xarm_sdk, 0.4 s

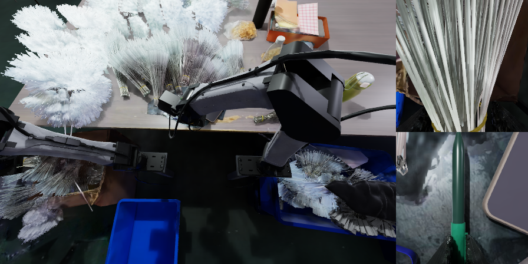R 197 35 25, 42 -4 -91, -16 -99 -3, 12. L -24 686 30, 10 25 -96, 96 24 16, 48. Camera -87 0 553, 38 3 -92, 4 -100 -2
right.set_servo_cartesian([196.5, 34.8, 25.0, -178.3, -25.0, -9.9])
right.set_gripper_position(109)
left.set_servo_cartesian([-23.9, 686.2, 29.7, 170.5, -12.2, 106.0])
left.set_gripper_position(431)

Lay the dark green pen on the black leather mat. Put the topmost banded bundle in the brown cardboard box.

right.set_servo_cartesian([196.8, 35.5, 26.8, -177.9, -25.1, -10.0])
right.set_gripper_position(0)
left.set_servo_cartesian([-37.3, 732.8, -20.4, 168.5, -15.2, 107.5])
left.set_gripper_position(43)
